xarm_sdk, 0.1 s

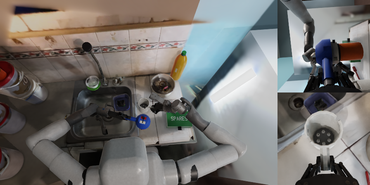R 400 -156 254, 33 52 -79, 84 -54 -1, 20. L 303 9 362, -32 -95 -1, 0 1 -100, 24. Camera 42 -45 1238, 45 -2 -89, -8 -100 -2
right.set_servo_cartesian([400.3, -155.9, 254.0, -179.4, -38.0, 57.0])
right.set_gripper_position(235)
left.set_servo_cartesian([303.3, 9.2, 361.6, -90.4, -0.1, 161.6])
left.set_gripper_position(282)

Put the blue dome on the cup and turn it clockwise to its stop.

right.set_servo_cartesian([400.2, -155.8, 254.0, -179.4, -38.1, 57.0])
right.set_gripper_position(0)
left.set_servo_cartesian([303.2, 8.9, 370.1, -90.0, 0.1, 161.5])
left.set_gripper_position(0)
